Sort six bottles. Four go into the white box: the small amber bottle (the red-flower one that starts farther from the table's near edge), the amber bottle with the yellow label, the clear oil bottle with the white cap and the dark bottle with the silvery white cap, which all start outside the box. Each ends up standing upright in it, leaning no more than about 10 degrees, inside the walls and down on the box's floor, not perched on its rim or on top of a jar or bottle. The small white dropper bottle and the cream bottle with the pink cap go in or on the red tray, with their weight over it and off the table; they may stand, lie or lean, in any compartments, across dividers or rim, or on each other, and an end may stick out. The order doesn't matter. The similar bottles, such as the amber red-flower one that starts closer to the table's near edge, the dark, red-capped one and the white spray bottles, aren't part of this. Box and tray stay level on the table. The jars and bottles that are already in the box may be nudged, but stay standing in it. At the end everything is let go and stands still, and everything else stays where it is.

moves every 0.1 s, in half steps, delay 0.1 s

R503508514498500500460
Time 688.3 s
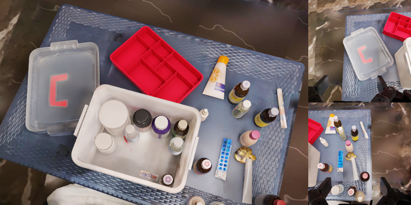C573 R581660237514587546595501470088e519614099 L389657300517586548594501466088e356615152

R506518525498500500460
R512538557494500501460
R516554584490500502468
R521574614483500506478
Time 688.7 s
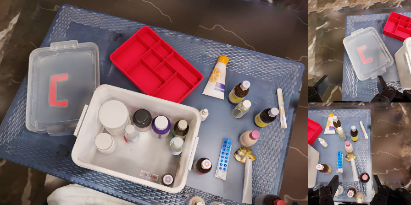C573 R582663240514588546595500470061e521610102 L389657300517586548594501466088e356615152

R523586634475502509487
R528588647470502511500
R533590659468502511500
R534590663466502512500
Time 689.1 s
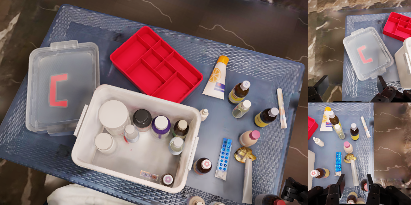C573 R585675254511592537596500470044e530595122 L389657300517586548594501466088e356615152

R534592665466504512500
R534592665466504514500
R534592663466504514500
R532590657466504514500
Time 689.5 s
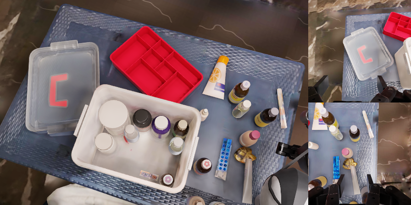C573 R589688274507597521595500470044e541586155 L389657300517586548594501466088e356615152

R531586651468504511500
R526576638474504510500
R521568626477504509500
R517554607483504508500
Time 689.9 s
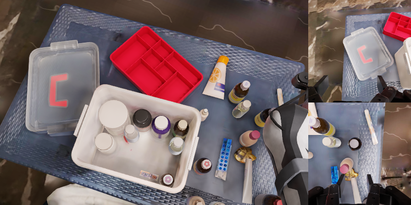C573 R593701293503600507595500470044e550591183 L389657300517586548594501466088e356615152

R515542589487504505500
R511528567493504504500
R505518550495504503500
R501506531497504503500
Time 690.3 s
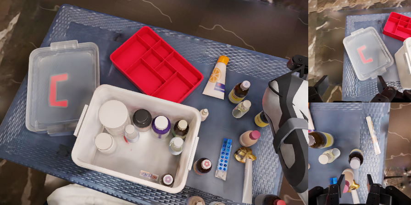C573 R596709304501600502595499470044e554599198 L389657300517586548594501466088e356615152

R496498519497504503500
R494494511
R493494506
R493496504
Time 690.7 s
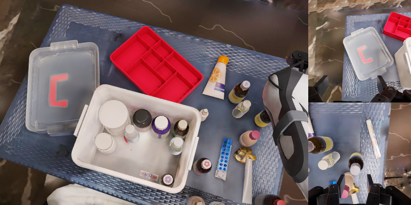C573 R597709307501600501595499470044e555601201 L389657300517586548594501466088e356615152

R493498504
R493498504
R493498504
R493498504
R493498504
R493498504
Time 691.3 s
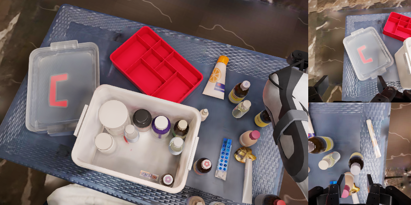C573 R597709307501600501595499469044e555601201 L389657300517586548594501466088e356615152

R495498503
hold
hold
hold
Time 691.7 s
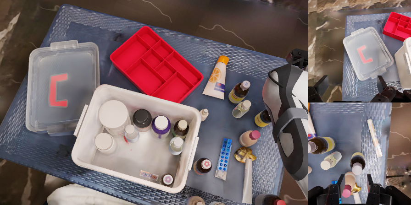C573 R596709308500600500595500468044e555601202 L389657300517586548594501466088e356615152

hold
R502516500
R502532502
R504554501
R505568503
R505570505
R505564503
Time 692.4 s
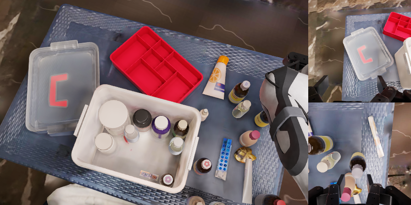C573 R596715307499600498595500468044e556603205 L389657300517586548594501466088e356615152

R504548501
R502534500
R502518498
R502506498
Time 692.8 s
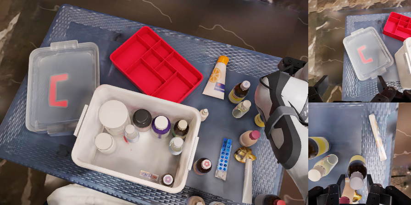C573 R596723308500600498595500468044e557606208 L389657300517586548594501466088e356615152

R501502496
hold
R501500496
R501500496
R501500496
R501500496
R501500496
R501500494
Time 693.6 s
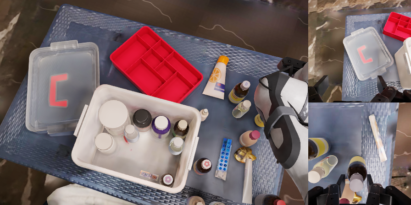C573 R596724309500600499595500468044e557606208 L389657300517586548594501466088e356615152

R498498492
R498496492
R498494492
R499492494
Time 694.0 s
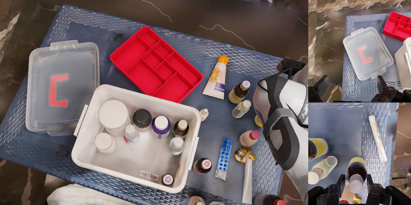C573 R596724308500600500595500468044e557606208 L389657300517586548594501466088e356615152

R499492494
R499494496
R499494496
R499494496
R499494496500498502460
R499494496500498502460
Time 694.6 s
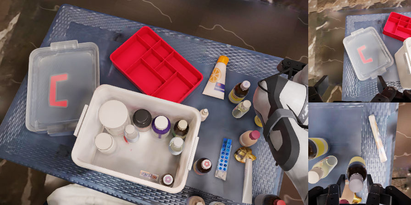C573 R596724308500600500595500468042e557606208 L389657300517586548594501466088e356615152

R501494496500498502460
R501494496500498500469
R499478496500498500474
R499460496500498500474
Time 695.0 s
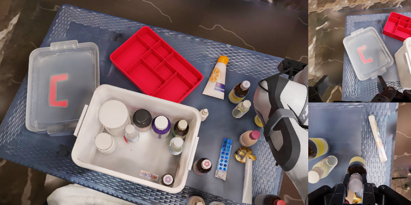C573 R596724308500600500595500467026e557605207 L389657300517586548594501466088e356615152

R499418496500498500474
R499380494
R488346490
R481328490
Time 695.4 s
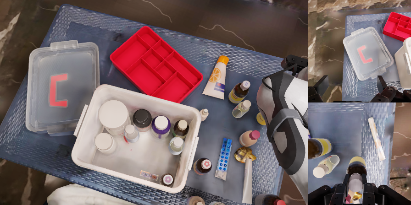C573 R596716308500600501595500467026e556603204 L389657300517586548594501466088e356615152

R470342486498496500490
R462366486
R464406485
R471438490495498497490
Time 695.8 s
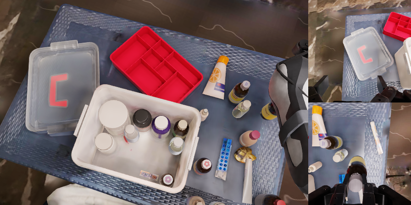C573 R592694307499600502595502469026e553597196 L389657300517586548594501466088e356615152

R484466493493500497490
R495482495493502497490
R503490497495502495490
R506490499495502495490
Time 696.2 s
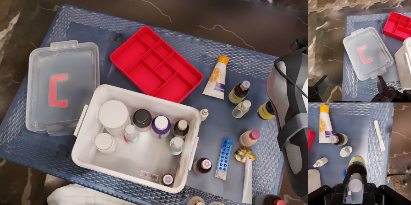C573 R588689306498600502595503470026e551595193 L389657300517586548594501466088e356615152

R506490501495502495490
R506490501495502495490
R506490501495502495490
R506490501495500495490
R506490501495500495490
R507490503
R507490503
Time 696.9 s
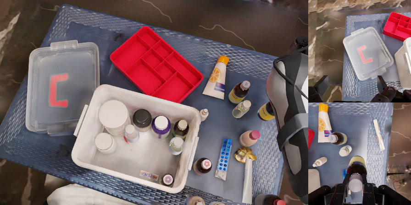C573 R588689305498600501595502470026e551595193 L389657300517586548594501465088e356615152

R507490503
R505490505
R505494505
R505494505
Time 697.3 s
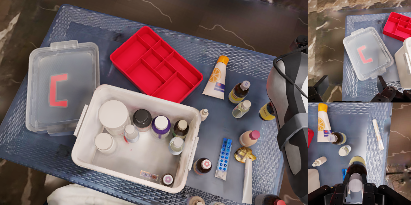C573 R588688305499600501595501470026e551595193 L389657300517586548594501465088e356615152

R505496503
R505496503
R505496503
R505496503
R505496503
R503496505
R503498505
R503502505
